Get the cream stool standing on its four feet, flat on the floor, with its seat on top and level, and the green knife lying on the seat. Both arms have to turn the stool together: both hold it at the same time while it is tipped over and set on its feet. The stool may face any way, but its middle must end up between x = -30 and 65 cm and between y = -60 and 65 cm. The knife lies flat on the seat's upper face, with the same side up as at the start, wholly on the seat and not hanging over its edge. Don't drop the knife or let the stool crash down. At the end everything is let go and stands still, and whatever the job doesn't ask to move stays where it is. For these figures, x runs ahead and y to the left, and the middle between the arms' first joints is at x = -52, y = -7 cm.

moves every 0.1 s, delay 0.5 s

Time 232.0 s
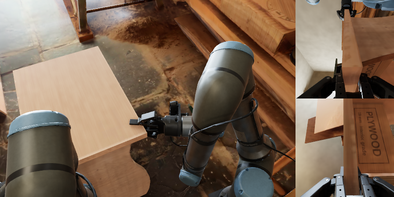C551 R484704382400504507503600494027 L410705349555503584503600494027

R499505502 L501503501
R500505502 L501503500
R500505502501500501490 L502502500
R500505502 L502503500501500499490
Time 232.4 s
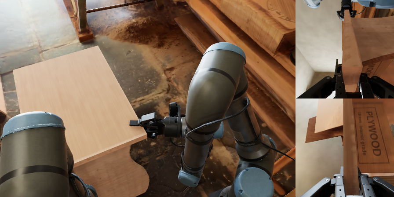C551 R483706383400503507502600496027 L410707349555502584502600496027

R500505502 L502502500
R500505501 L502502499502500499490
R500505500 L502502499
R500505500501501500490 L502502499
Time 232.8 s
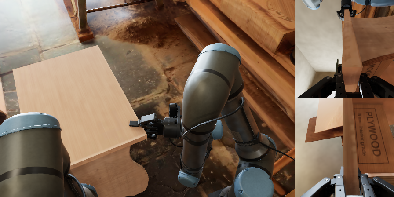C551 R483708383400502507502600497027 L410708349555502584501600497027

R501504499 L502502499
R501504499 L502502498
R501503500 L502501498501501500490
R501503500 L502501498
